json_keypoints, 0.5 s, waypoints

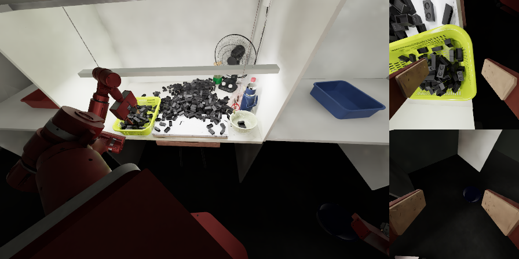R 592 -396 -26, 76 2 -65, 3 -100 0, 74. L 276 725 144, 13 6 -99, -89 -42 -14, 74. Base. Head 42 50. Camera 110 51 663, 46 47 -75, 66 -74 -6
{"right": {"points": [501.0, -398.4, 52.7, 590.5, -349.3, -25.8, 592.9, -443.2, -25.7]}, "left": {"points": [260.0, 717.4, 263.0, 233.8, 704.6, 137.5, 317.9, 744.4, 151.0]}, "base": [0.0, 0.0, 0.000], "head": [0.733, 0.873]}

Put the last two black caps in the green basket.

{"right": {"points": [501.1, -398.2, 52.7, 590.7, -349.1, -25.8, 593.0, -443.0, -25.7]}, "left": {"points": [258.3, 716.3, 265.2, 232.2, 703.5, 139.7, 315.9, 743.1, 153.1]}, "head": [0.732, 0.872]}
